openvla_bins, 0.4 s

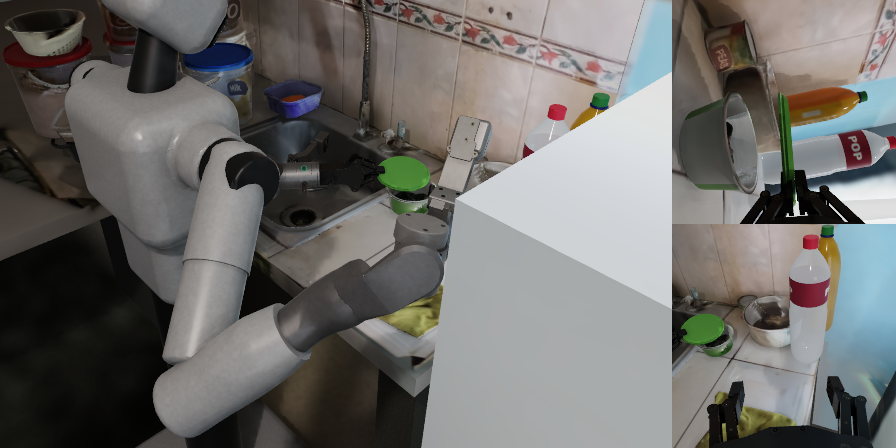R 195 -39 884, 42 -28 86, 89 28 -35, 72. L 101 -115 1342, 100 -5 7, 2 -72 -69, 3. Camera 949, 0 -81 -58

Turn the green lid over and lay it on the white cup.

128 128 128 128 128 128 255 130 136 136 102 119 128 0
